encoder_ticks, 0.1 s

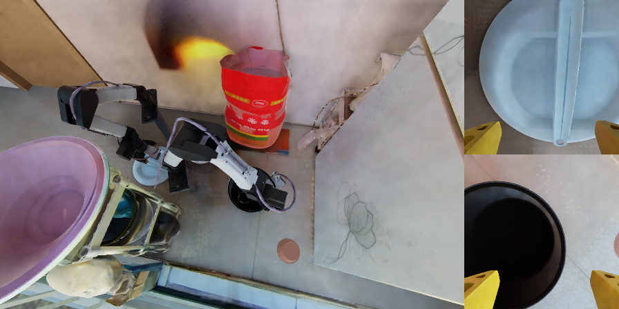R joints -36 121 68 -26 -16 -57, 288 -471 255, 33 4 -94, 13 -99 0, 73. L joints -120 140 31 18 -1 -88, -132 58 118, 4 0 -100, -74 -67 -3, 73. Camera 103 -595 1050, 17 41 -90, 88 -47 -5
1638,3428,2822,1750,1863,1403,73,677,3641,2396,2247,2037,1051,73

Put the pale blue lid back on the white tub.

1638,3428,2822,1750,1863,1403,73,651,3652,2406,2253,2055,1037,73
